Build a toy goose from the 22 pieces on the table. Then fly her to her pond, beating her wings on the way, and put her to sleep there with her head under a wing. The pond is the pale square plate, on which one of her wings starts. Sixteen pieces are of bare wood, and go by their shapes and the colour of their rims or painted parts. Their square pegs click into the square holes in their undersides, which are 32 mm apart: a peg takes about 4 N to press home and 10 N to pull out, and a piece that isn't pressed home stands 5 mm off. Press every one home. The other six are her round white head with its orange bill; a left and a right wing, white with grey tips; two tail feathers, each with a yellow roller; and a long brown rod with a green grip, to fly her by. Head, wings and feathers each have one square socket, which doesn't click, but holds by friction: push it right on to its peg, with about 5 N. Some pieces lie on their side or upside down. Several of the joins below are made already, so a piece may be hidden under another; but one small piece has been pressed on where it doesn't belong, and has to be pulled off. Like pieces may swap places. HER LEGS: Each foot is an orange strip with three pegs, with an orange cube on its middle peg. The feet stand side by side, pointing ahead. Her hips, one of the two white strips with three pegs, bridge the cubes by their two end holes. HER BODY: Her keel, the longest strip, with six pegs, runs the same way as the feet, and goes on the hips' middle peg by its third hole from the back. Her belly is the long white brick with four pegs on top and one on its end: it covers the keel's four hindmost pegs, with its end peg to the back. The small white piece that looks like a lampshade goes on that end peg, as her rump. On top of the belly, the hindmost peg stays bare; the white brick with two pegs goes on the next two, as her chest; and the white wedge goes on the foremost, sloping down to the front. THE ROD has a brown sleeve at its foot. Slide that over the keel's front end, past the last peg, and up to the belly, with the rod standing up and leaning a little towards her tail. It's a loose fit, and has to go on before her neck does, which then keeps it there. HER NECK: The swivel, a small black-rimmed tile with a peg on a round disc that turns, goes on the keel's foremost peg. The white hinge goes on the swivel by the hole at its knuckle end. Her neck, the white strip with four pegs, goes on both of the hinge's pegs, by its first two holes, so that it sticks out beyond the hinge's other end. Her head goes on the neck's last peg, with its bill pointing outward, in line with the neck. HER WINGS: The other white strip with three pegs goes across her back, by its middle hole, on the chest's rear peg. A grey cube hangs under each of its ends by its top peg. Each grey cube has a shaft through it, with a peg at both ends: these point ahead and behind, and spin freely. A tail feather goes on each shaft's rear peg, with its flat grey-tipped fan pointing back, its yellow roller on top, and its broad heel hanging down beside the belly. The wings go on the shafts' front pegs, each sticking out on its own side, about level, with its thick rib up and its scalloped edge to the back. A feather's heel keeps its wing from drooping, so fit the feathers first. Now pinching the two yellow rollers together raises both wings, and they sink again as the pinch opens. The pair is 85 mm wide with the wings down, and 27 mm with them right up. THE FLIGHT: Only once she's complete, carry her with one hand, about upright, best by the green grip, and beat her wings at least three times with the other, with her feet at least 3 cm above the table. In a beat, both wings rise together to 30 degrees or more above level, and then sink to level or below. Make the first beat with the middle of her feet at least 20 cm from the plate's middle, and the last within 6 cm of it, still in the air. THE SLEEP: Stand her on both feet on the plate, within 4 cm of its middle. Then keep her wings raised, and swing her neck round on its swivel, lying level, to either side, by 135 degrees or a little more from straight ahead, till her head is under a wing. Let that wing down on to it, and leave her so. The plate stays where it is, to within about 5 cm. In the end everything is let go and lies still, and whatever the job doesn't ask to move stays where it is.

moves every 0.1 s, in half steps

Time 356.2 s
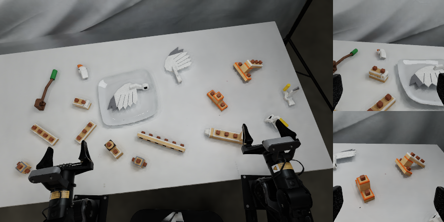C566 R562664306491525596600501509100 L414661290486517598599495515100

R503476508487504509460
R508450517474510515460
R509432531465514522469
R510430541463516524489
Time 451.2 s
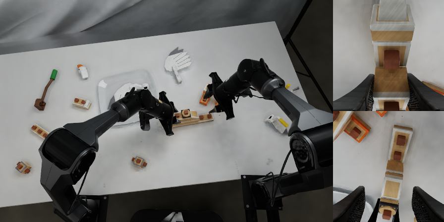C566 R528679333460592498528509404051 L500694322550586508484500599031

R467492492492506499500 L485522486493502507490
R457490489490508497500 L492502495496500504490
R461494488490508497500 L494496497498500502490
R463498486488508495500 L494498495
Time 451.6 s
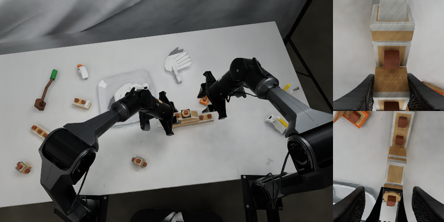C566 R522676332460591497523507403051 L500694322550587508484500599031

R465500486488510495500 L494498495
R467500488488508495500 L496496496498500502490
R471502489490508497500 L496496496
R481504492492506497500 L496496496
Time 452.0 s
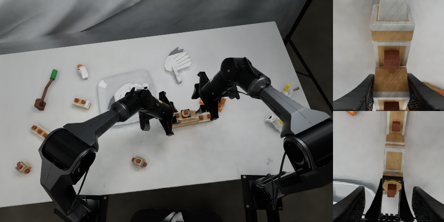C566 R517675330461592495519503402051 L500694322549587508484500599031

R485506492492504497500 L496496496
R485508492492504497500 L496496496
R485508492492504495500 L498496496
R485508490492504495500 L498496498
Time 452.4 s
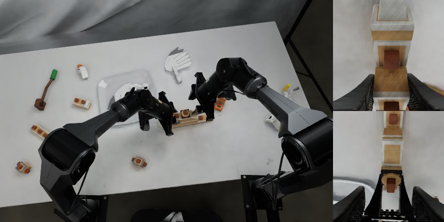C566 R514674329461592494516500401051 L499694322549587508484501599031

R485508490494502495500 L500496498
R489508493494502497500 L500496498
R494510495
R498510498 L502496500
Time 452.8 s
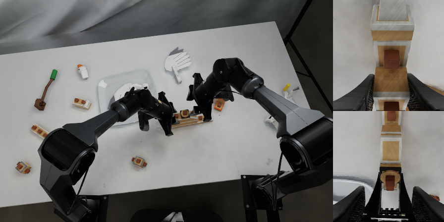C566 R513674328462592493515499401051 L499694322548587507484501599031

R500510498
R500510498 L504498500
R500510498 L504498500
R500508498
